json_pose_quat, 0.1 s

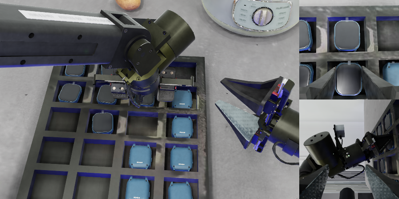R 335 -83 159, 44 90 0, -1 0 -100, 52. L 408 57 42, 43 4 -90, 12 -99 1, 38. Camera -34 -38 625, 58 11 -80, 19 -98 0
{"right": {"position": [0.335, -0.083, 0.159], "rotation": [0.689, -0.689, 0.161, -0.157], "gripper": 0.052}, "left": {"position": [0.408, 0.057, 0.042], "rotation": [0.010, -0.974, -0.057, -0.220], "gripper": 0.038}}

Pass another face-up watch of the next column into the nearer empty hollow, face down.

{"right": {"rotation": [0.689, -0.689, 0.160, -0.157]}, "left": {"position": [0.408, 0.057, 0.047], "rotation": [0.009, -0.974, -0.058, -0.220], "gripper": 0.028}}
